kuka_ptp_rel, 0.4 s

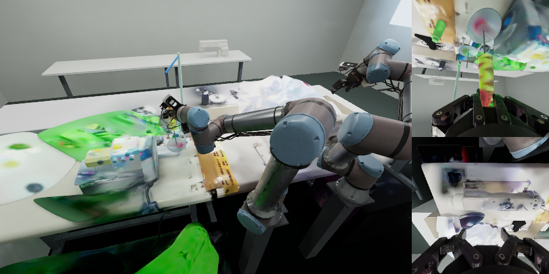R joints 45 -127 112 -95 -71 -41, 372 -311 571, 47 -1 -88, 1 100 0, 87. L joints 126 -97 127 -188 -106 7, 416 631 551, 88 31 -35, -33 94 1, 28. Camera -459 662 1048, 77 -19 -61, -24 -97 0

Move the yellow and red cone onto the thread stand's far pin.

L: PTP_REL {A1 -13.75, A2 2.59, A3 -2.29, A4 -0.66, A5 19.11, A6 -7.36}
L: GRIP(0.2)
